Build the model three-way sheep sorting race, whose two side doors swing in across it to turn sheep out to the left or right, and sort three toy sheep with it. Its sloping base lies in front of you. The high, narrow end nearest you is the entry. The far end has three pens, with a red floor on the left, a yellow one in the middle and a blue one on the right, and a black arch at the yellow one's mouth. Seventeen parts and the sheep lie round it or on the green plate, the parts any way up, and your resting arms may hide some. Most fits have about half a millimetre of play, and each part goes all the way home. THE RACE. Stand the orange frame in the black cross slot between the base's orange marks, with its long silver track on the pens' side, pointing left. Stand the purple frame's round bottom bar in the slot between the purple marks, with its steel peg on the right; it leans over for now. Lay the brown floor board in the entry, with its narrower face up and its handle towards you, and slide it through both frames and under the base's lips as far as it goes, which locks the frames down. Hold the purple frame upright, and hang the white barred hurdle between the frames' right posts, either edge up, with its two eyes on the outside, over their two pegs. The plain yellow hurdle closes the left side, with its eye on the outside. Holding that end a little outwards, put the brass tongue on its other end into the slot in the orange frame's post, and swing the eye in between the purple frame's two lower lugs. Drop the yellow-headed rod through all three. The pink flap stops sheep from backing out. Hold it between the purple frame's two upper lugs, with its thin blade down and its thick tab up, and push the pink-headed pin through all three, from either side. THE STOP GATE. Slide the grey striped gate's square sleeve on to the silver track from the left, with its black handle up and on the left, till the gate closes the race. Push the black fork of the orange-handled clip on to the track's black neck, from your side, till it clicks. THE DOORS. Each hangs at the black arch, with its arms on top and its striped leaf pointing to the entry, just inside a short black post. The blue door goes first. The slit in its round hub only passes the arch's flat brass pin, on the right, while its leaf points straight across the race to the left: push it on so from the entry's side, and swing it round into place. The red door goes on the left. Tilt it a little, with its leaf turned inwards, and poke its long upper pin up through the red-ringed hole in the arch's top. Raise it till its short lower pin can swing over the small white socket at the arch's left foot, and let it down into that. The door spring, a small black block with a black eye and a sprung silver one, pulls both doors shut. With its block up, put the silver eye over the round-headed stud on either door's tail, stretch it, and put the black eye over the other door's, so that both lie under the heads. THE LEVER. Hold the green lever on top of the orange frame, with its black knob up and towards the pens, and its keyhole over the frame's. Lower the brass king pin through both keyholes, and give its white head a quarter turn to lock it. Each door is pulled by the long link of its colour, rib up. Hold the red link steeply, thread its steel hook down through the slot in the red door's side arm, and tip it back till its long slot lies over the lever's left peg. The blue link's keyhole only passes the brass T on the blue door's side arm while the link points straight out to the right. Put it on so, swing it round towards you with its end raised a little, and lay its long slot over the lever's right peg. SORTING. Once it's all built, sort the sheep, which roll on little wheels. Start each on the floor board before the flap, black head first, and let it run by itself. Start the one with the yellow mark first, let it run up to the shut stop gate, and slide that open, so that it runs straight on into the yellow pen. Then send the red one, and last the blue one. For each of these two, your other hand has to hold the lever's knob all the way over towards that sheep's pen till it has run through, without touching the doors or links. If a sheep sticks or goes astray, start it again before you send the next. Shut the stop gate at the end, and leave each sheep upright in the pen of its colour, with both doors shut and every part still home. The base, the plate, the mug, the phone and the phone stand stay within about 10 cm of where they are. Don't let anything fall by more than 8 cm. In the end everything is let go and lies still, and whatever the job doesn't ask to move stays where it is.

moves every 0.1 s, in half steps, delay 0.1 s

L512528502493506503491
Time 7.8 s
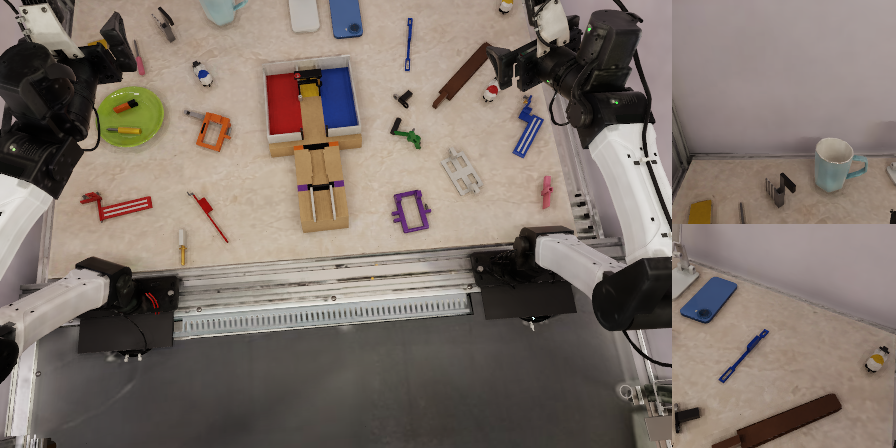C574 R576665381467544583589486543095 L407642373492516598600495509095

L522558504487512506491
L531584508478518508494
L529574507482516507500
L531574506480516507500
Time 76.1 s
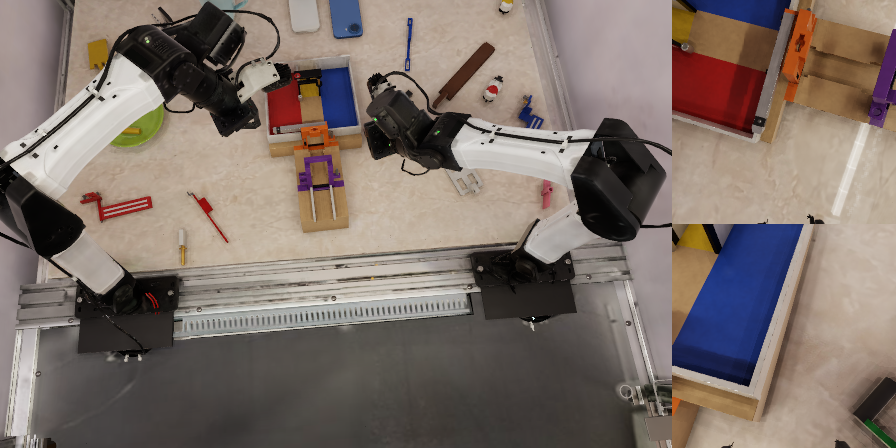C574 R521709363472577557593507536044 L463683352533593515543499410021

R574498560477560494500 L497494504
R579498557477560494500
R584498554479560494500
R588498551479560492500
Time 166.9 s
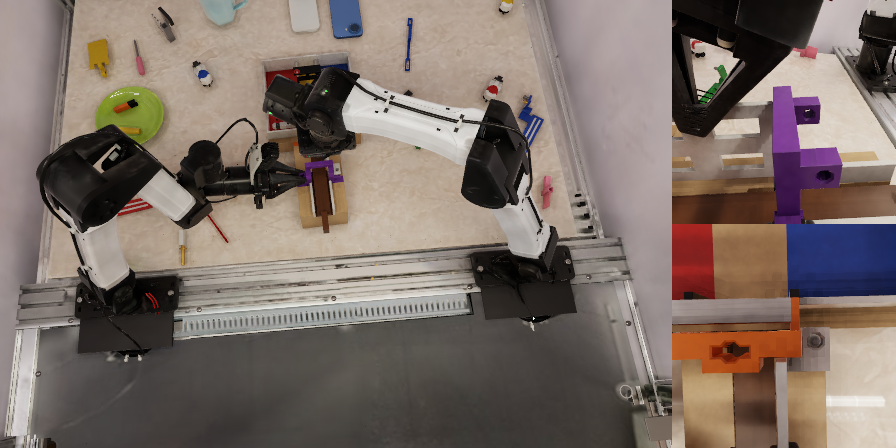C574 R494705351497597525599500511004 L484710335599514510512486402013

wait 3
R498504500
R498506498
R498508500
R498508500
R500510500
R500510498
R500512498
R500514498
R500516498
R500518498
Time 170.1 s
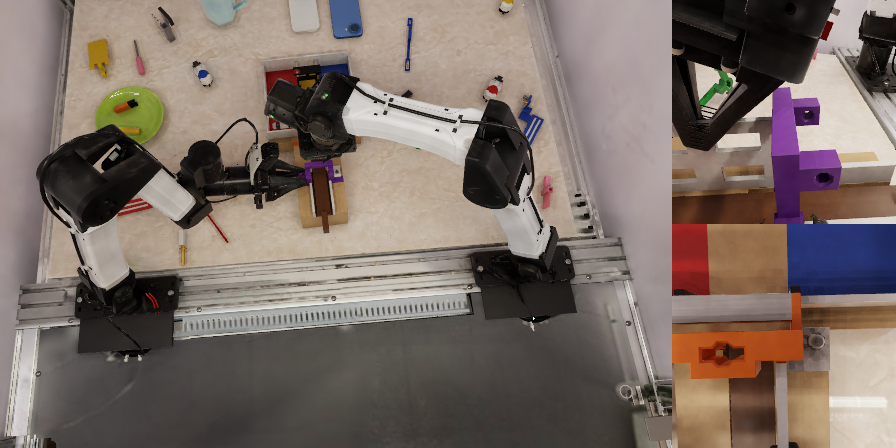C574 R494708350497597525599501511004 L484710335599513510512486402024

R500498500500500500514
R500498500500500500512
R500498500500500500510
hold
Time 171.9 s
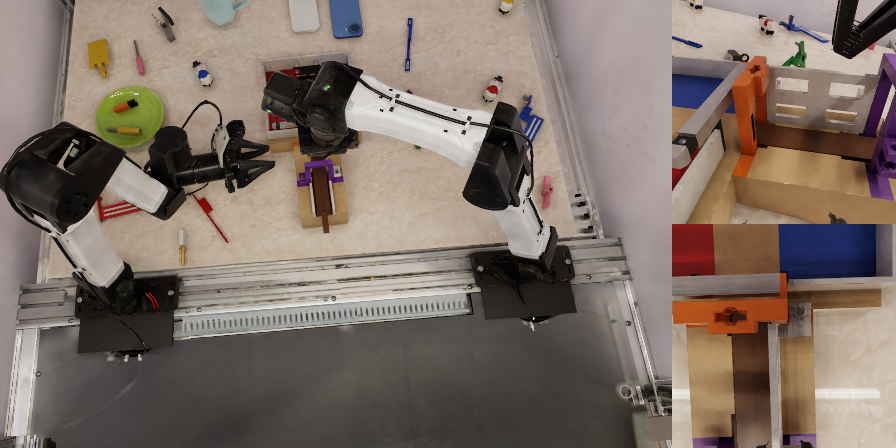C574 R495699348498597524599500510015 L465712351592522531535480409040

R496492501 L433516589493462515500
R498496502 L428520584491462517500
L424518584491462517500
L420514581491462517500
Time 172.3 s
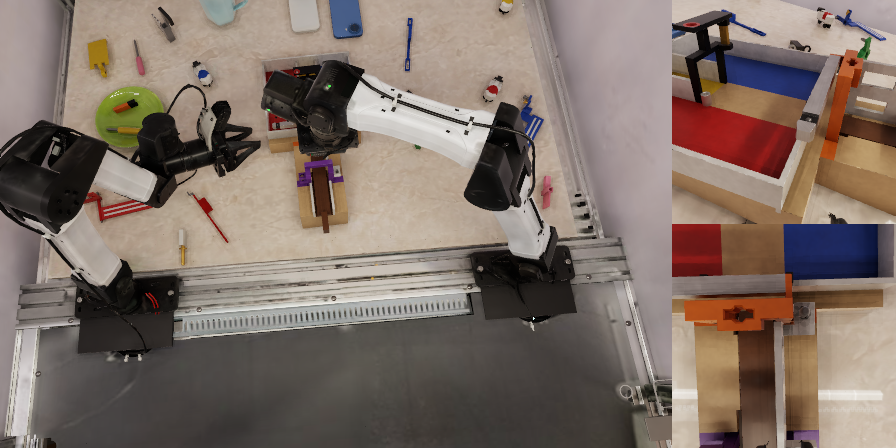C574 R495698348497597524599500511015 L457714360586528543549479416040

L417514576491462515500
L417514574489462514500
L412516569489462516500
L410512569489462516500
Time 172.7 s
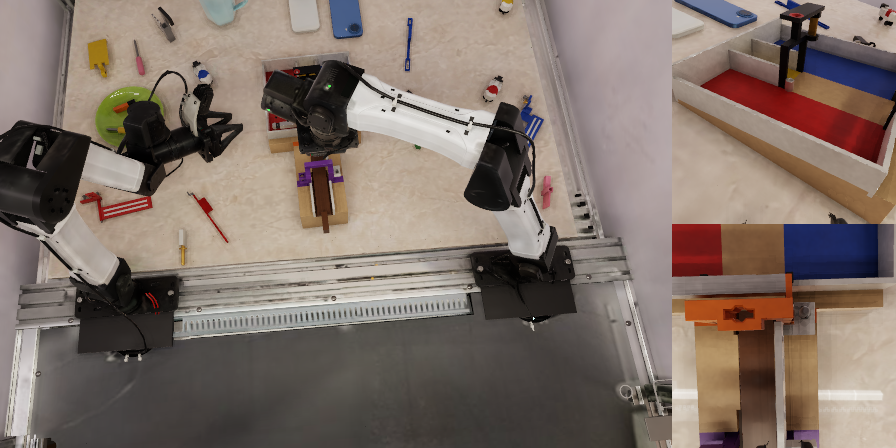C574 R495698348497597524599500511015 L446715370576534555564478426040

L410510567489462516500
L407510564489462516500
L405512562487462516500
L404510556487464516500
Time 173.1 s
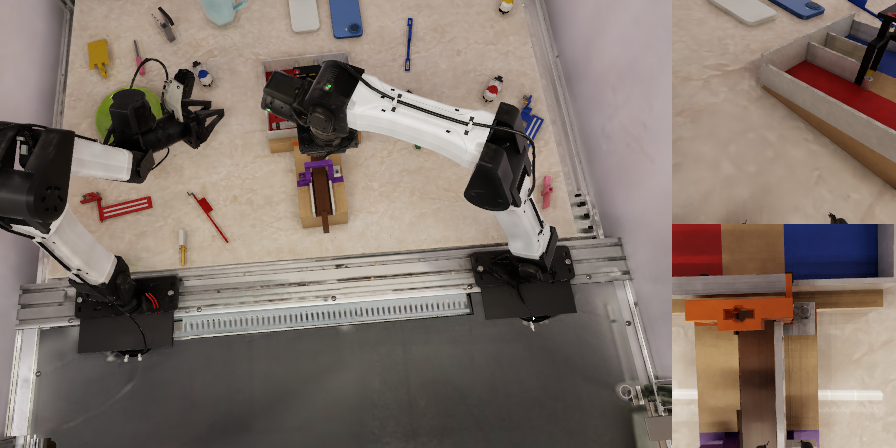C574 R495698348497597524599500511015 L433717380562542566577478440040

L401508553487462516500
L399506551487462516500
L402504547487464516500
L398502544487462516500
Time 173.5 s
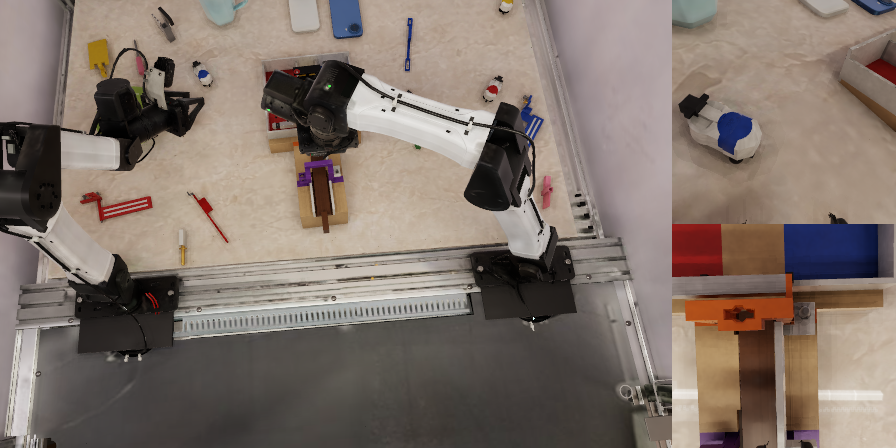C574 R495698348497597524599500511015 L422718387551548572586479453040

L394502544485460517500
L399502538485462516500
L396500536483462515500
L393500531483460515500
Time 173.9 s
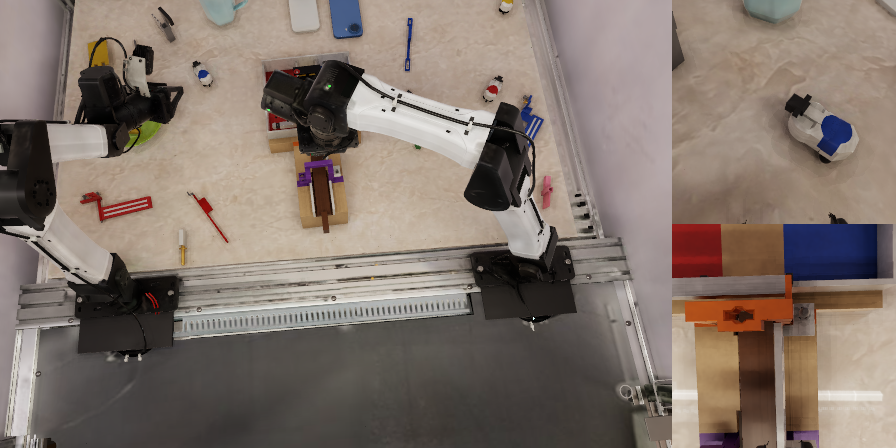C574 R495698348497597524599500511015 L410718393536554576593483468040

L398504526483462515500
L394504521481460515500
L391504517479460514500
L394506513479462512500
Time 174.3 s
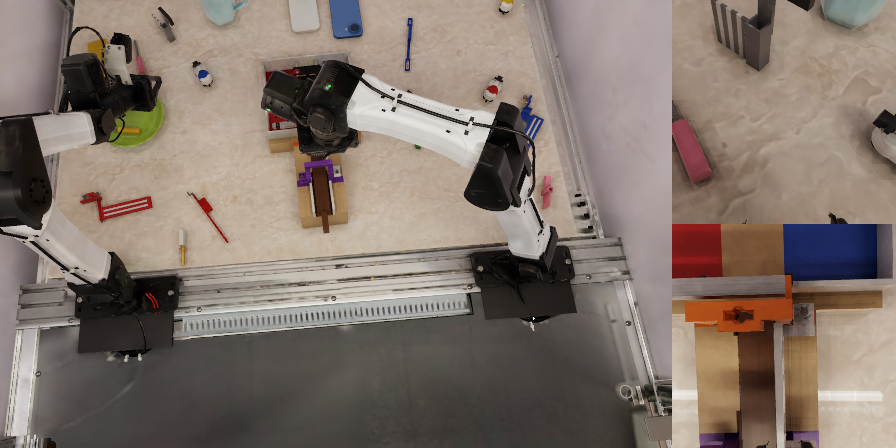C574 R495698348497597525599500511015 L397716398520560577598488484040

L390502512481462513500
L395502507481464513500
L401504506482466511500
L424510502484474507500
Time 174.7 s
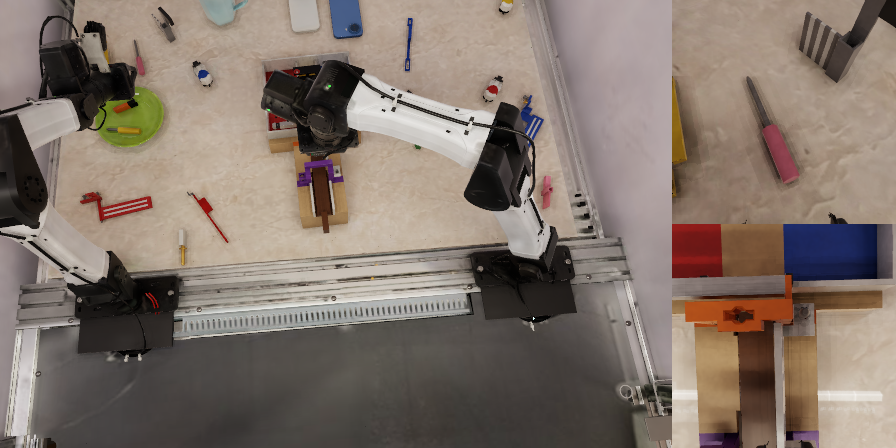C574 R495698348497597525599500511015 L384713401505564577600493499040

L434516496484476507500
L441522491483478505500
L441518491485478505500
L442512495487478506500
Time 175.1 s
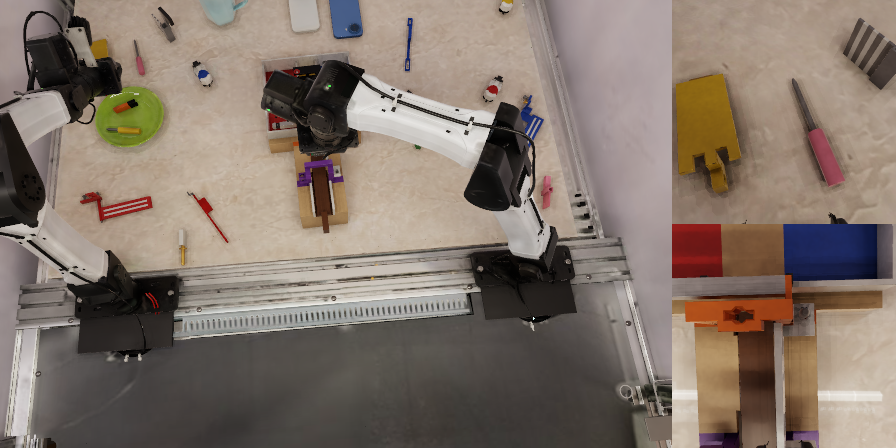C574 R495698348497597525599500511015 L377712401498566575600495507040

L446512496489480506500
L452514495489482504500
L454514496489484504500
L454514494489484504500
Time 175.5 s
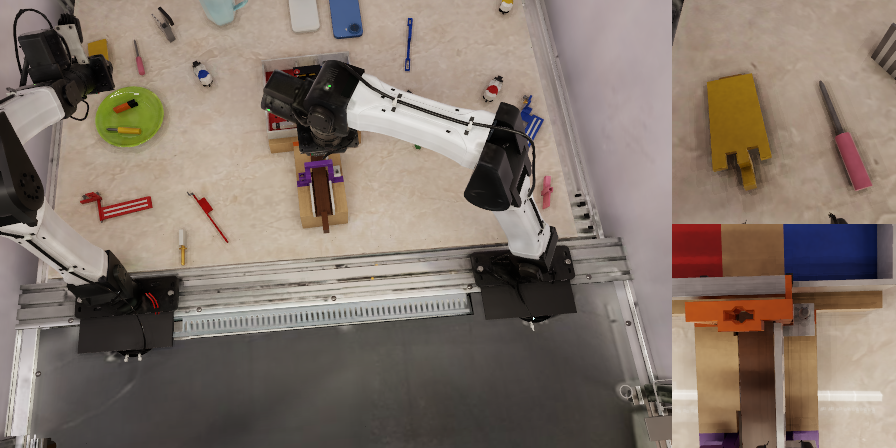C574 R495698348497597525599500511015 L373711401493567573599497513040

L456514496489484504500
L460514497489486504500
L466516496491488502500
L470516495491490502500
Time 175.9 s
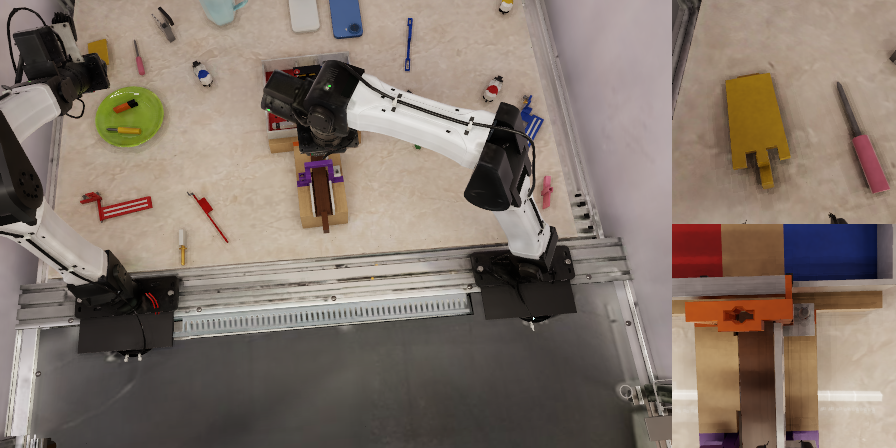C574 R495698348497597525599500511015 L370710401490568572599498516040

L474518495491490502500
L476518496491490502500
L476516496492492501500
L476516496494492501500
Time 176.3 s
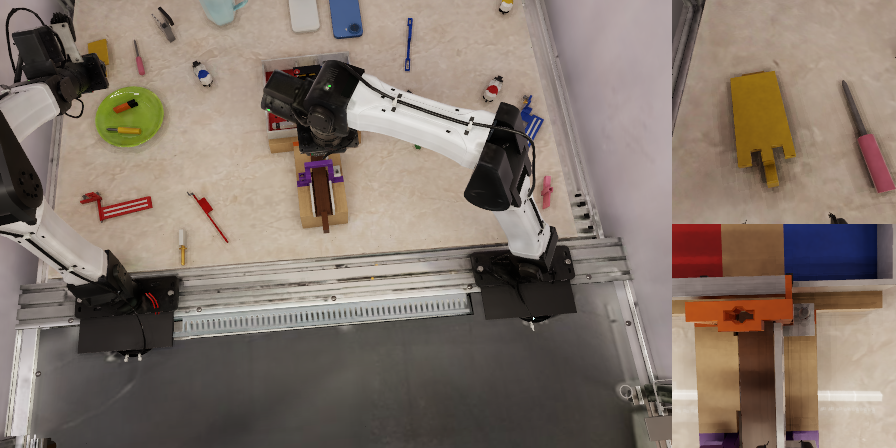C574 R495698348497597525599500511015 L369711401488569571599499517040

L480512496494492501500
L485508495496494501500
L494504499
hold
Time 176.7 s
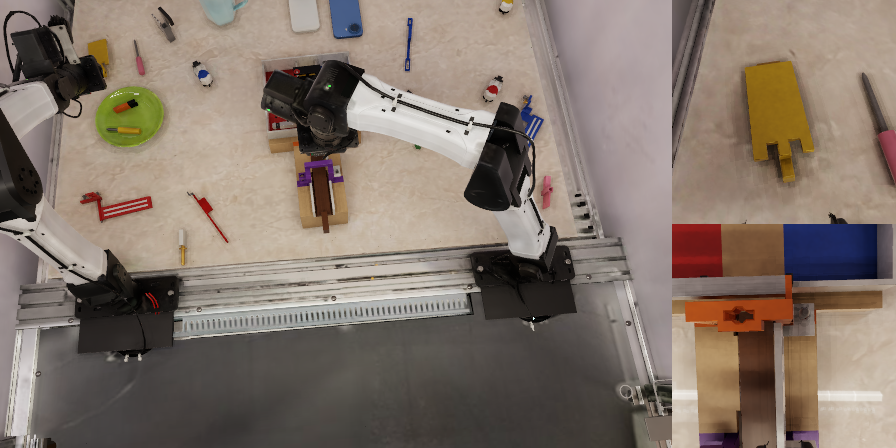C574 R495698348497597525599500511015 L367712401486571569598500520040

hold
hold
hold
L500508512485498495534
L498518522469496490534
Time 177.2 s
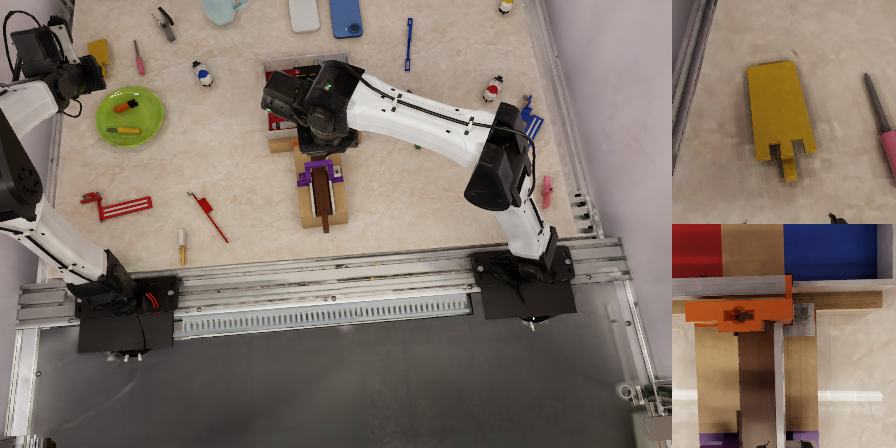C574 R495698348497597525599500511015 L366713401486572568598500521051

L497518530454494485523
L503524517444492482500
L511526494435492480500
L518526477428490481500
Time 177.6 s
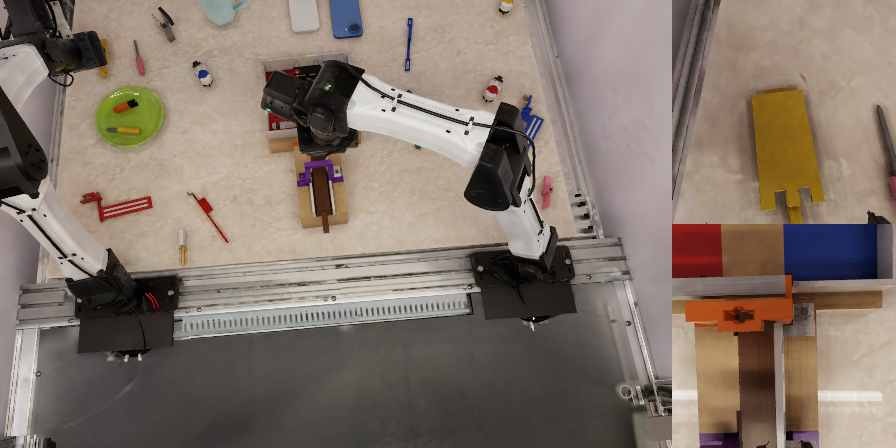C574 R495698348497597525599500511015 L364711411487581558597498524074

L522526457428490481500
L525524442428490483500
L529520440438492484500
L527512452449494489500
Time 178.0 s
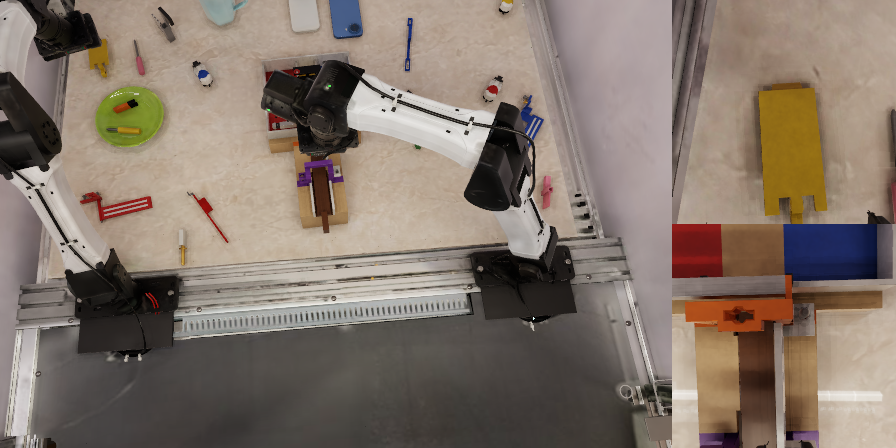C574 R495698348497597525599500511015 L362710414491593536595498530074

L528512456463498493500
L526512456470500495500
L524514456476502496500
L520510469484502497500
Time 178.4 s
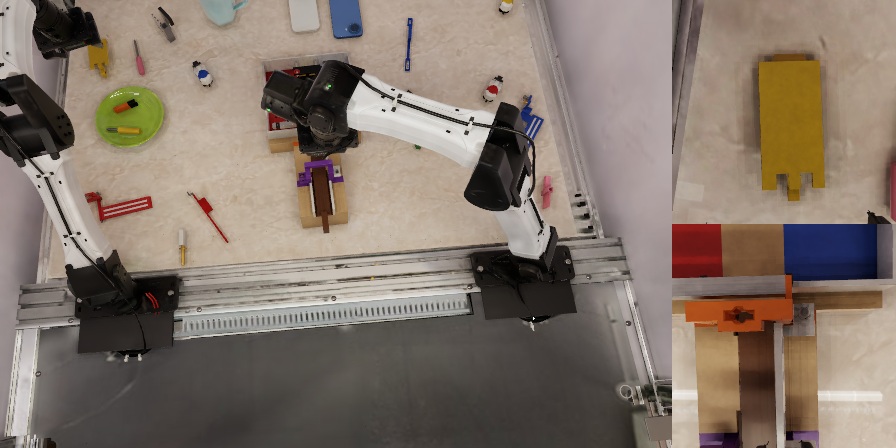C574 R495698348497597525599500511015 L363711411493597523594499533074

L518508481490502498500
L517508485492502499500
L514508488492502499500
L512506490494502499500
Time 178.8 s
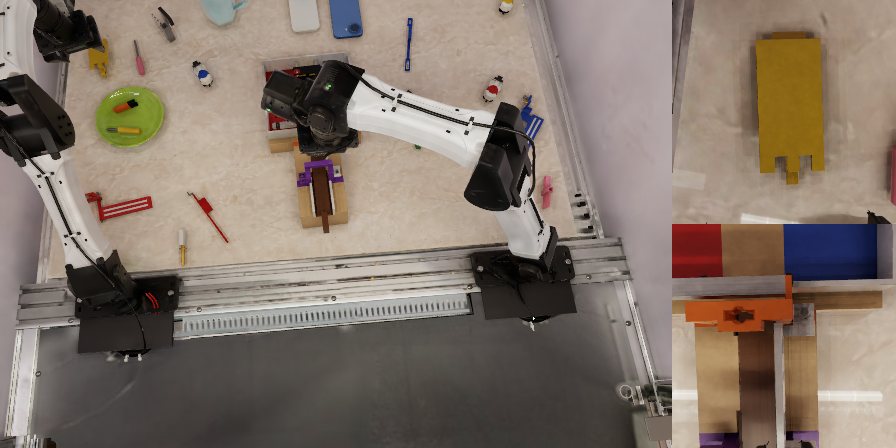C574 R495698348497597525599500511015 L364711409493598520594500533074

L505506493
L498504498
L498504500
L498504500
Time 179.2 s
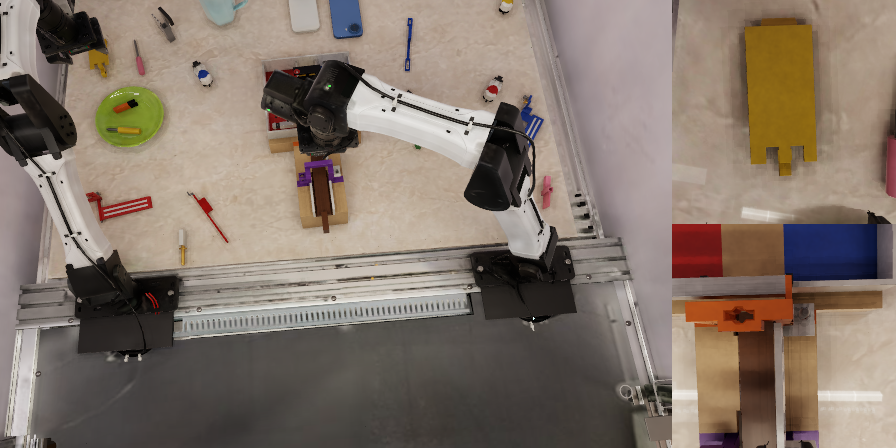C574 R495698348497597525599500511015 L366711408494598518595500532074

L498504500
hold
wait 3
L499522504
L499544508504502501500
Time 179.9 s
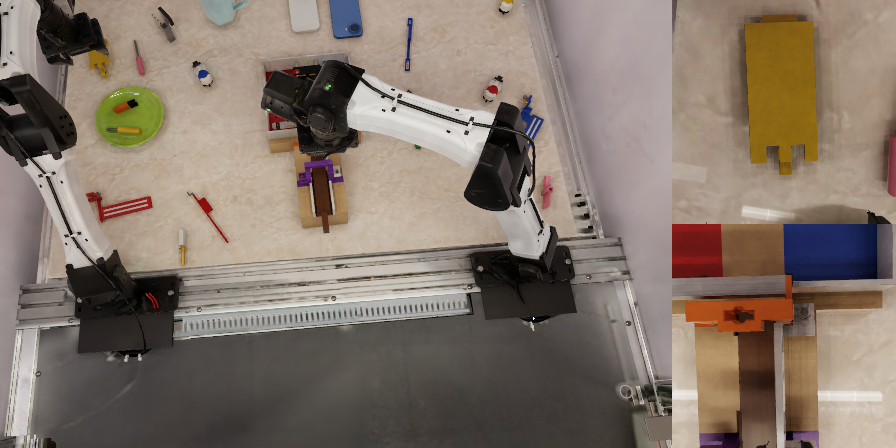C574 R495698348497597525599500511015 L366712408494598517595500532074

L498556510
L497542518510502502500
L494502531518502503500
L493492535520502504500
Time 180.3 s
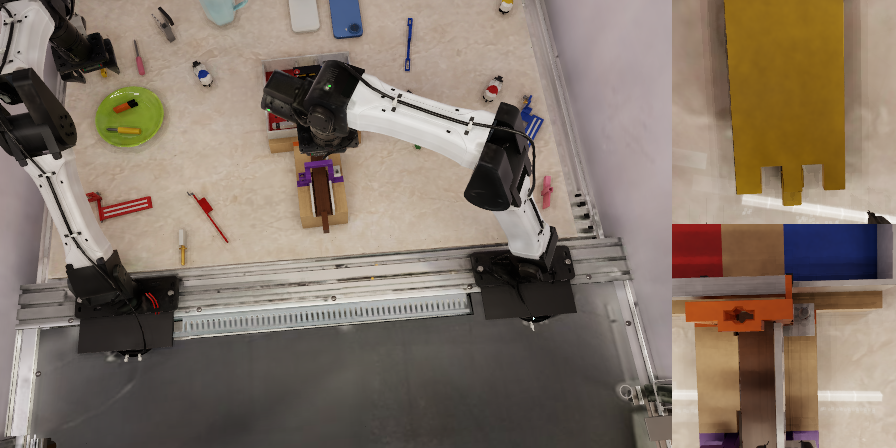C574 R495698348497597525599500511015 L366725405495599512595501532074

L493492529516502503500
L496494524512502502500
L496492520510502502500
L497496518510502502500
